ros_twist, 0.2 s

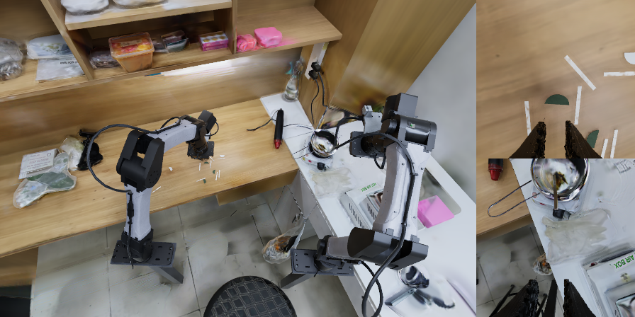R 271 -355 322, 47 1 -89, -2 -100 -3, 20. L 387 143 49, 13 -5 -99, 2 -100 6, 16. Camera -176 -2 917, 55 0 -84, 4 -100 3

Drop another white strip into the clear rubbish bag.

right_twist: {linear: {x: 0.000, y: 0.000, z: 0.000}, angular: {x: 0.00, y: 0.00, z: 0.00}}
right_gripper: {position: 0.020}
left_twist: {linear: {x: 0.008, y: 0.019, z: -0.003}, angular: {x: 0.00, y: 0.00, z: 0.05}}
left_gripper: {position: 0.016}
